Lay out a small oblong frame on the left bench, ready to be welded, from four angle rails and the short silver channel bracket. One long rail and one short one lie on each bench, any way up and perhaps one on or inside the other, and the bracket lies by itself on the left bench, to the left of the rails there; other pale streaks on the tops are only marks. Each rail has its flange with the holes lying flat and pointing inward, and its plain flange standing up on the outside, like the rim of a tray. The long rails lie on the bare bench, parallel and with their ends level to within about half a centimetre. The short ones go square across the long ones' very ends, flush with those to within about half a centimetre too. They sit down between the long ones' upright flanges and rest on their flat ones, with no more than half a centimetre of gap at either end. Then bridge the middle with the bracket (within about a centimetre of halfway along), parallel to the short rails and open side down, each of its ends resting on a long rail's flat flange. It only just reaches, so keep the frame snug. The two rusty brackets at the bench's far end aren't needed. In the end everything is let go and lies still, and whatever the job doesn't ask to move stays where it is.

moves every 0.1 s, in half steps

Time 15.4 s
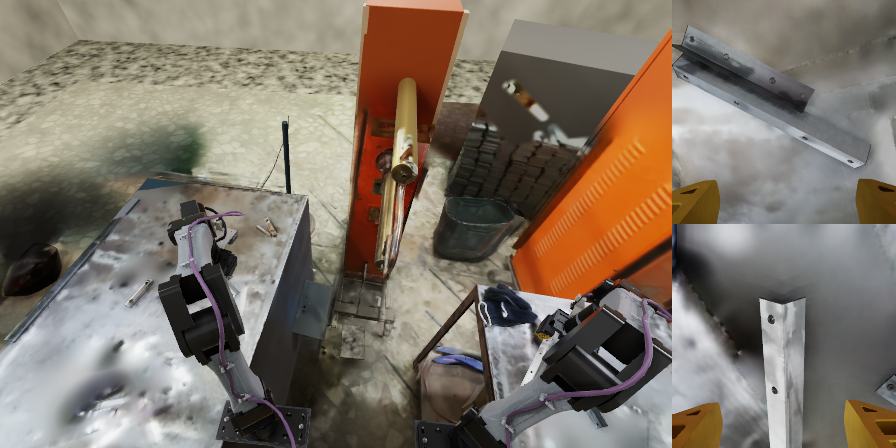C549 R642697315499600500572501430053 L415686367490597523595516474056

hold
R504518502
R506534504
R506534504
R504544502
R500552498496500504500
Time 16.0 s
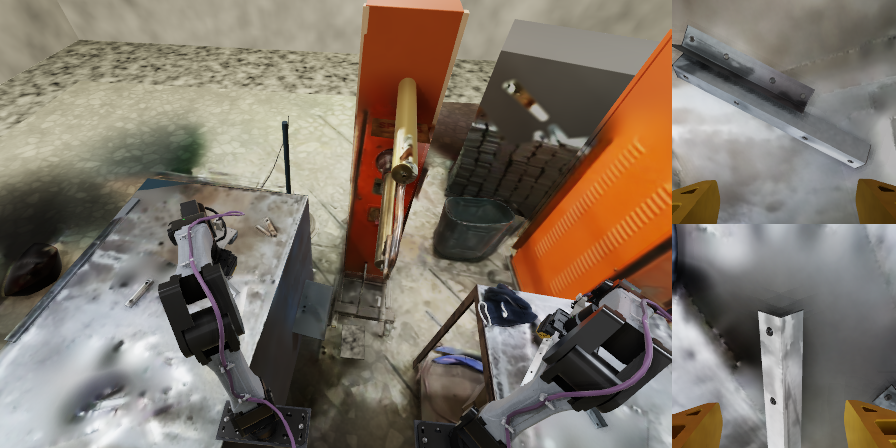C549 R643698316501600502572500430053 L415686367490597523595516474056

R500556498494500506500
R498556496495500508500
R496552494494500506500
R493548492494500506500
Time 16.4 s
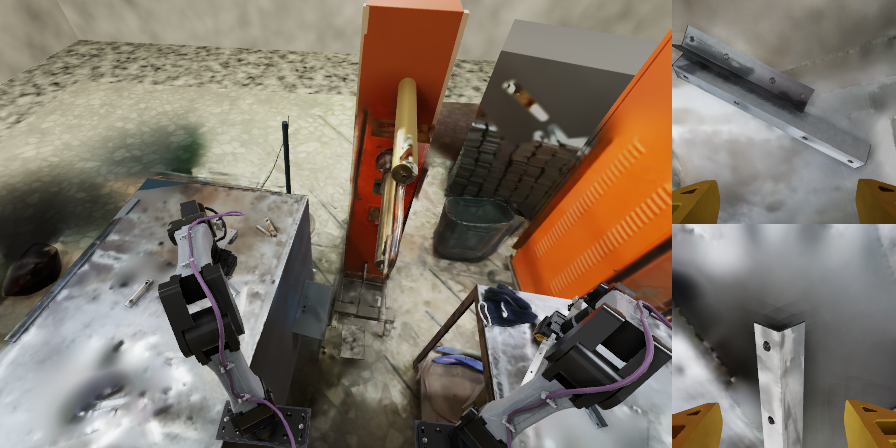C549 R643701316500600501572501430053 L415686367490597523595516474056

R491546493494500506500
R493546492494500506500
R491546493494500506500
R491544493495500508500
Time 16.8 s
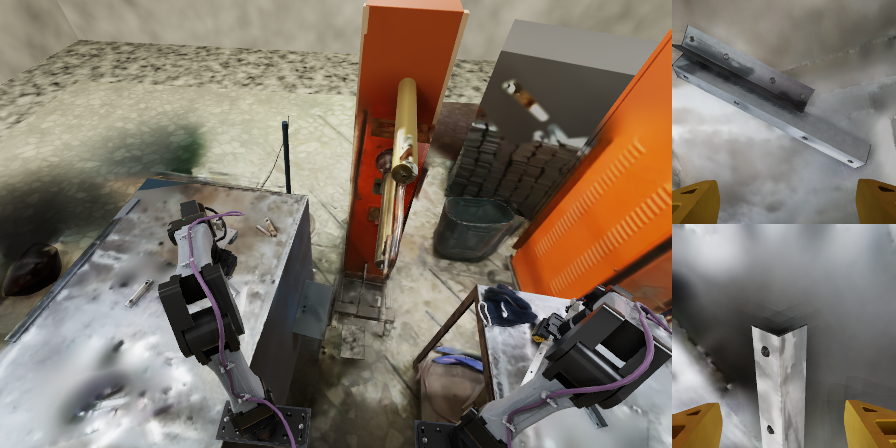C549 R643703315500600501572501430053 L415686367490597523595516474056

R493538492494500506500
R494534494494500506500
R494532494494500506500
R493532492494500506500
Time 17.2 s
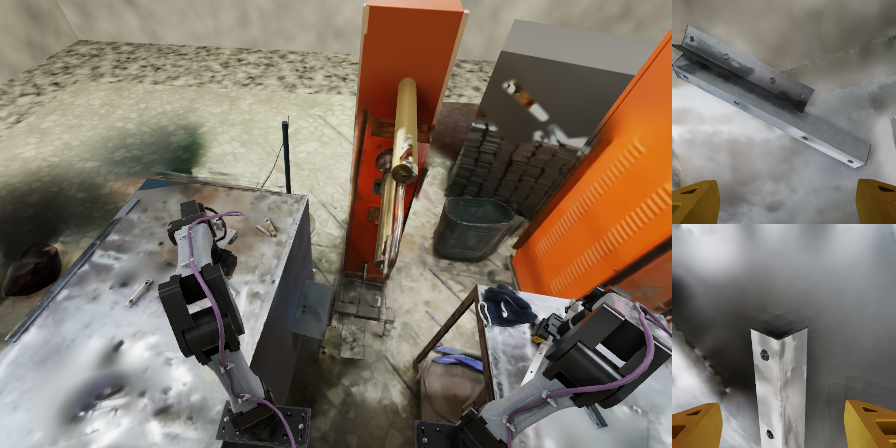C549 R643704315500600501572501430053 L415686367490597523595516474056

R493532492494500506500
R494528494494500506500
R496518494496500504460
R500506498498500500460
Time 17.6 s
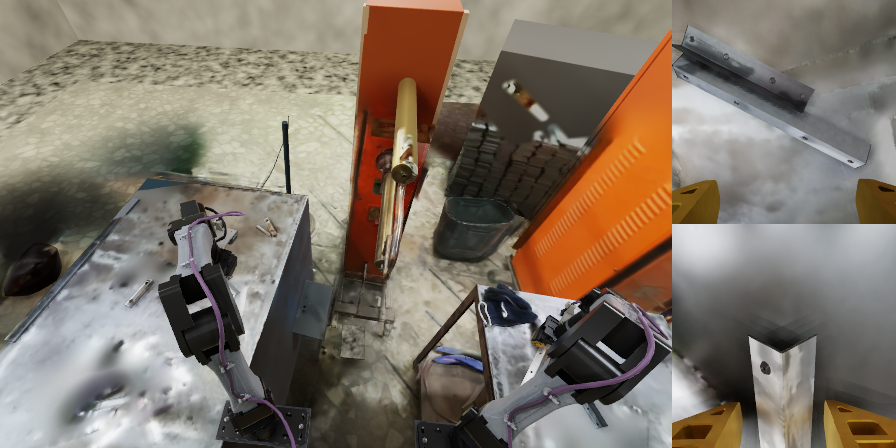C549 R642707315497600499572502430030 L415686367490597523595516474056

R500504498498500500466
R500504496498500500475
R500504496498500500475
R500504496498500500475
R500504496
R500504496
R500504496
R500504496
R500504496
R500504496
R500504496
R500504496
R500478496 L513500491498496494500
R500452496 L527498480493490488500
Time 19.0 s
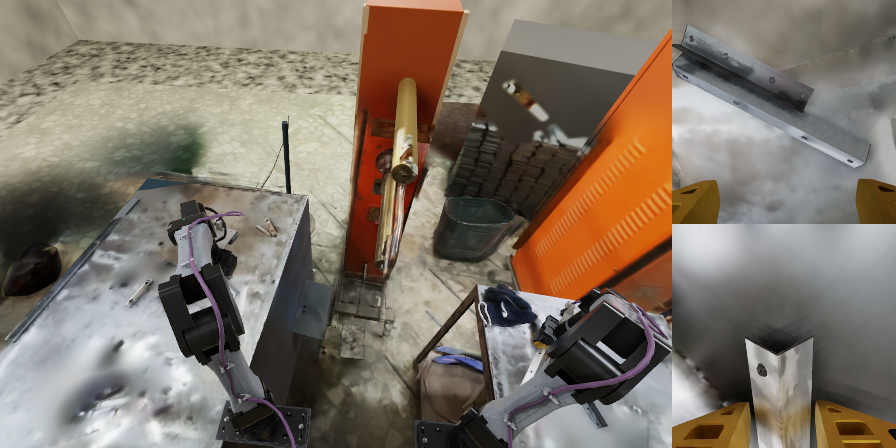C549 R642707315496600500572502430026 L415686366491597523595515474056

R490424499502496500490 L544496467489484481500
R480398501506492498490 L557494458486478475500
R476396502508490497490 L559490461488480475500
R452398508518478495490 L575486458488478469495
